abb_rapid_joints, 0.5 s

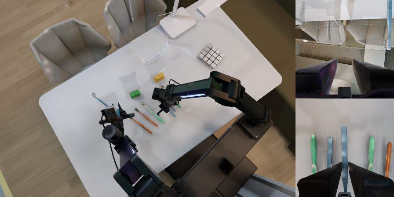R joints 32 142 86 -35 -4 30, 320 -17 58, -12 7 -99, -4 100 7, 11. L joints 2 125 51 49 33 9, 497 196 213, 79 -49 -37, 49 87 -10, 25. Camera 285 172 1032, 16 -14 -98, -67 -74 0
T_ROB_R: MoveAbsJ [31.9,141.7,85.7,-35.4,-3.9,29.8], vmax, fine, tool0;
T_ROB_R: g_MoveTo 11.2;
T_ROB_L: MoveAbsJ [1.7,125.2,51.1,49.3,32.6,8.9], vmax, fine, tool0;
T_ROB_L: g_MoveTo 25.0;

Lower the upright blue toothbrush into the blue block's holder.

T_ROB_R: MoveAbsJ [31.8,125.8,68.0,-15.3,-7.0,16.1], vmax, fine, tool0;
T_ROB_R: g_MoveTo 0.0;
T_ROB_L: MoveAbsJ [0.0,118.2,44.6,48.4,40.6,12.8], vmax, fine, tool0;
T_ROB_L: g_MoveTo 26.3;
